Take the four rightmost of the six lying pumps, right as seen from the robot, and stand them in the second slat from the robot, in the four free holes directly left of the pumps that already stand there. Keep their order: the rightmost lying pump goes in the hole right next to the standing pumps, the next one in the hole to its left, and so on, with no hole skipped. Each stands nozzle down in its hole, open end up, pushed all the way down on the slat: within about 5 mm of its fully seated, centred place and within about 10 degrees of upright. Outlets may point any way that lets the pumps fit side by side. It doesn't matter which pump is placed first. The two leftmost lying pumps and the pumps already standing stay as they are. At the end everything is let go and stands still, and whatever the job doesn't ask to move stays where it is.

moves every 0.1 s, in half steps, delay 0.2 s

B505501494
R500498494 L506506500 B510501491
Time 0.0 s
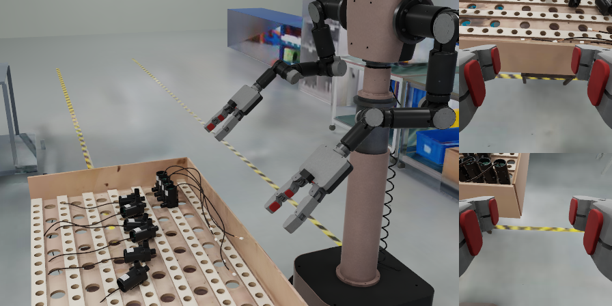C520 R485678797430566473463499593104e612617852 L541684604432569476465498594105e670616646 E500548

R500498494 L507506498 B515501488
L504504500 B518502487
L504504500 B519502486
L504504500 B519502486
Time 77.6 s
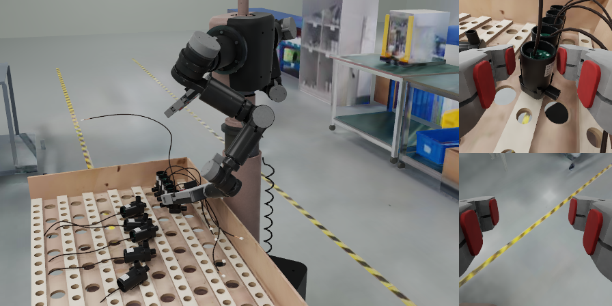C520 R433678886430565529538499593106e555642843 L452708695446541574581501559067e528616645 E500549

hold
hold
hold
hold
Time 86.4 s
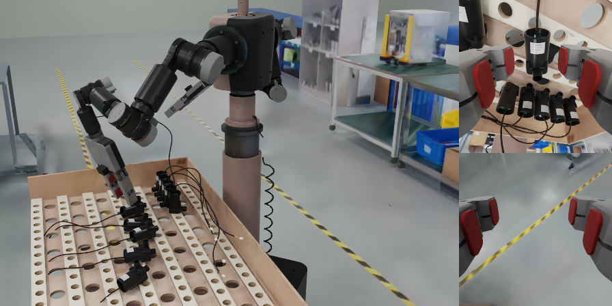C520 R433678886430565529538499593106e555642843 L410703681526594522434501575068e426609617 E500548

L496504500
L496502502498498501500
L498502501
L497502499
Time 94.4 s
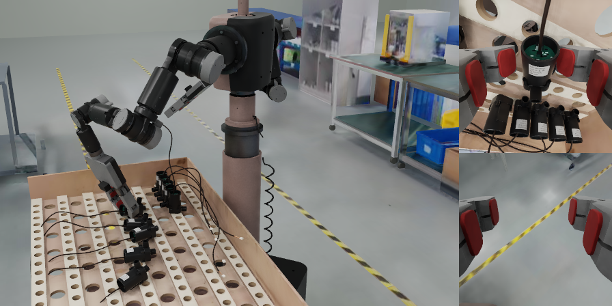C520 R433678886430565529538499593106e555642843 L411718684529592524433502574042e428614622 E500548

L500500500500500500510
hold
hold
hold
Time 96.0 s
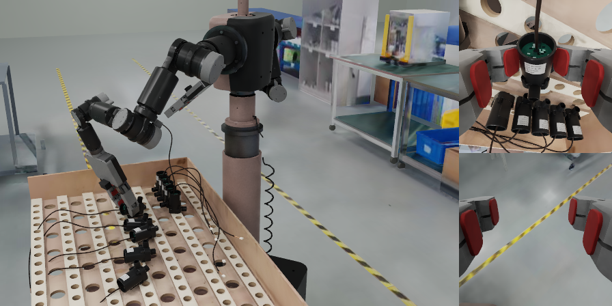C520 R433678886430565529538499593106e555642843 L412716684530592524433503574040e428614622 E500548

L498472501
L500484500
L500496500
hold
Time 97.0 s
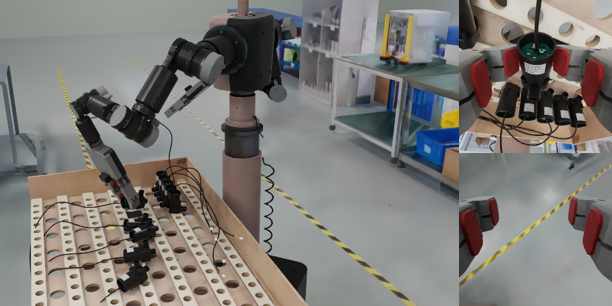C520 R433678886430565529538499593106e555642843 L414709683533591524439501579040e426611620 E500548

L522490495518532501500
L520492496518530501500
L520494496519530503500
L520492496520530502500
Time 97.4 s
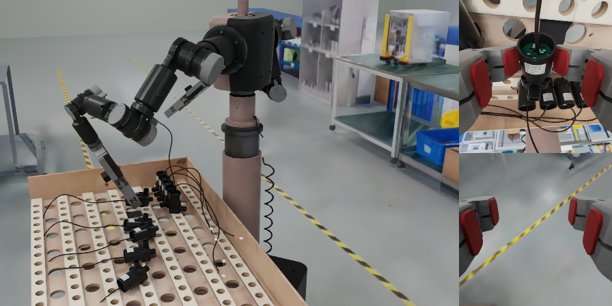C520 R433678886430565529538499593106e555642843 L418707683539588526461490592040e426610620 E500548

L522492495521530504500
L520494496522528506500
L522494495523528508500
L520494496524526509500
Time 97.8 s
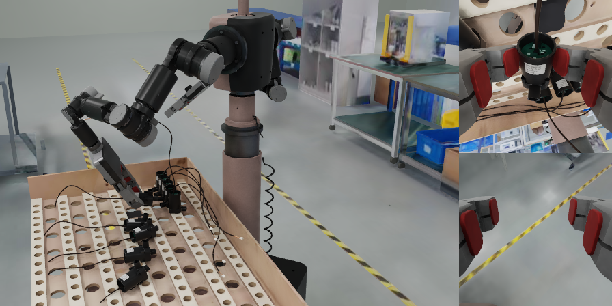C520 R433678886430565529538499593106e555642843 L422705682543585530484474595040e427610618 E500548

L520494496524526511500
L522494495524524511500
L522496495525522513500
L521496493526520515500
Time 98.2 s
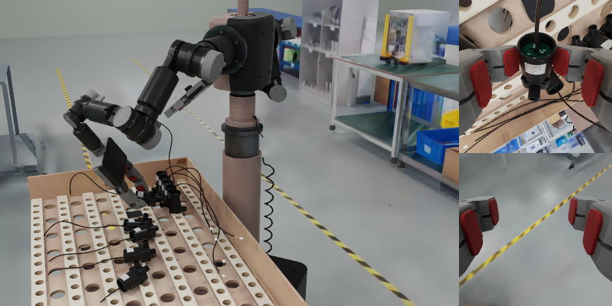C520 R433678886430565529538499593106e555642843 L426704681543582537506457590040e432610612 E500548

L523494492526520515500
L523494492525518518500
L524496494524516520500
L525496493525516522500
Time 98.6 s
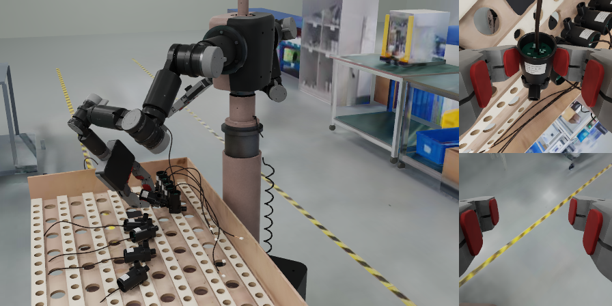C520 R433678886430565529538499593106e555642843 L430703681541579546526442577040e440610605 E500548

L524496494524514525500
L524496494522512525500e583518480
L525496493520512526500e590520485
L524496496520510526500
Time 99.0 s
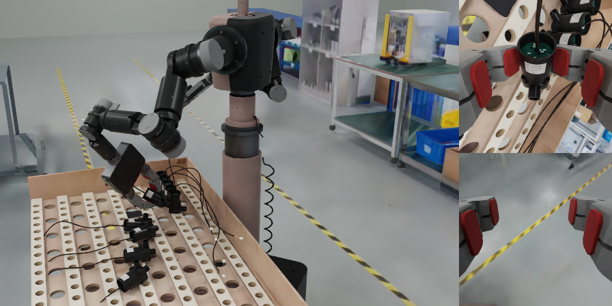C520 R433678886430565529538499593106e555642843 L435702680533576556546436561040e454611598 E500548

L524496494519508529500
L524496494518508531500
L524494496516508532500
L523494497514506533500
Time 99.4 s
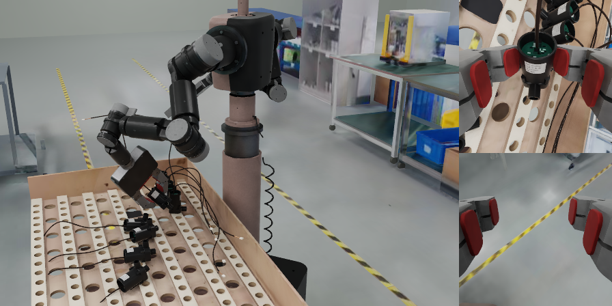C520 R433678886430565529538499593106e555642843 L439701679522573564565440547040e473614596 E500548

L524496496512506532500
L524496496510506533500
L523496499509504535500e599498542
L525496498509504535500e596496550
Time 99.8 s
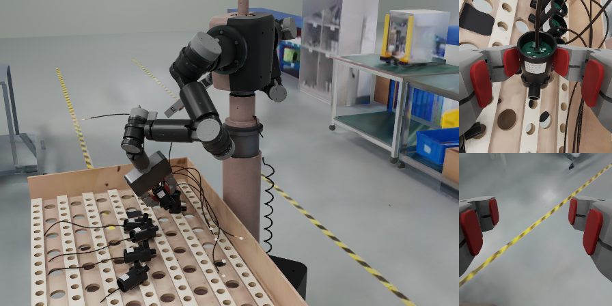C520 R433678886430565529538499593106e555642843 L444700679508570571581454536040e494615599 E500548

L523496499506504534500
L523496499504502535500
L523496499503502533500
L523496499501502528500
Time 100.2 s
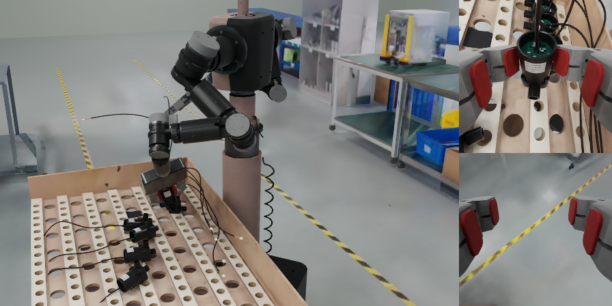C520 R433678886430565529538499593106e555642843 L449699679492566575593477530040e512613609 E500548

L517498499500502520500e540494548
L514500503499500513500e529500542
L511500506500500511500
L514500507499500509500
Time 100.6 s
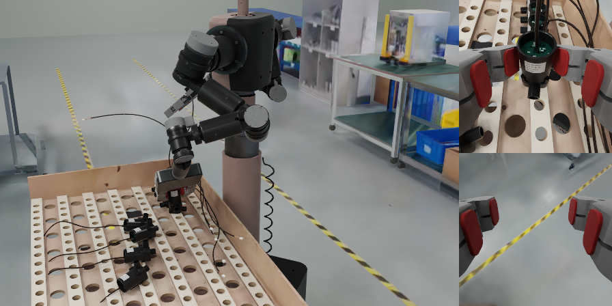C520 R433678886430565529538499593106e555642843 L454698678482563576596494528040e524610618 E500549

L513500505499500509500
L513500505501500506500
L511500504501500506500
L503502503e505508522
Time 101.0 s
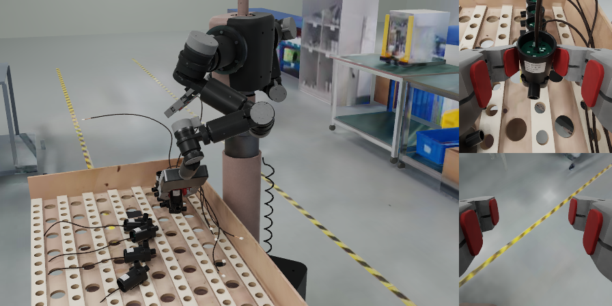C520 R433678886430565529538499593106e555642843 L456698680477562575596502527040e528609623 E500549

L501506502e499514518
L494506502
L497506503
L499506503
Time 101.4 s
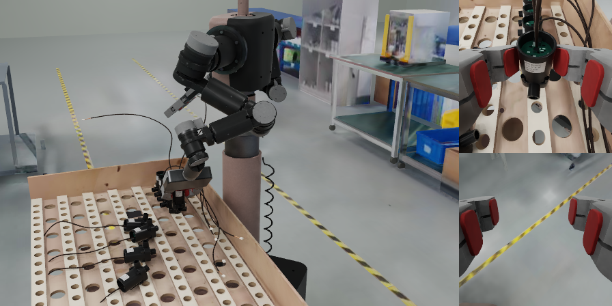C520 R433678885430565529538499593106e555642843 L457699680476561575596503527040e529610627 E500549

L501506502
L499504503
L499504503e497512514
L499504503e496512517
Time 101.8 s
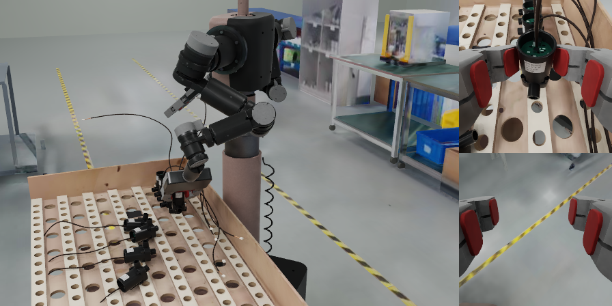C520 R433678885430565529538499593106e555642843 L457700680476561575596503527040e529611627 E500549

L496504502
L498504501
L501504502
L501504502
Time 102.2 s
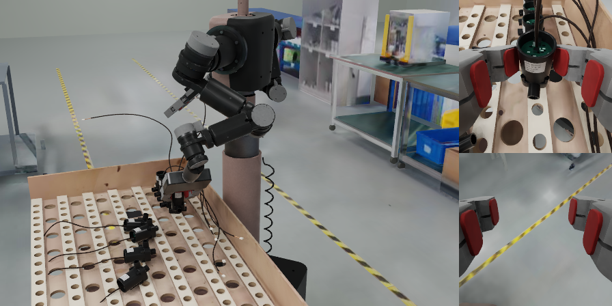C520 R433678885430565529538499593106e555642843 L457701681476561576596503528040e528612629 E500548

L499504503
L499504503e495510513
L499504503e496512515
hold
